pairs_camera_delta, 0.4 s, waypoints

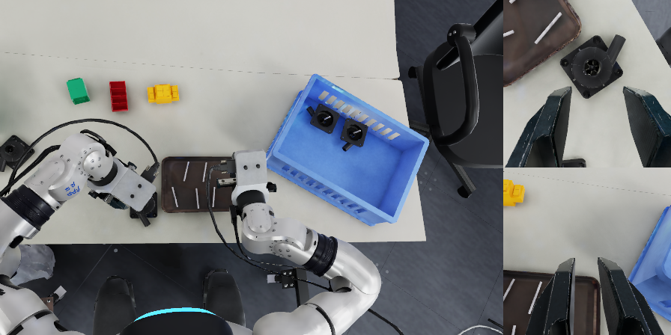R -21 -19 771, -18 -71 68, 98 -11 15, 16. L -226 53 770, 18 43 89, -52 80 -29, 39. Camera 860, 18 -21 -96

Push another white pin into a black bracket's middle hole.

R: position x=-44 y=+92 z=+39 rotation rx=-19.1 ry=-3.8 rz=+0.6 grip=-1 | L: position x=+0 y=+0 z=+0 rotation rx=-0.1 ry=+0.0 rz=-0.1 grip=+2
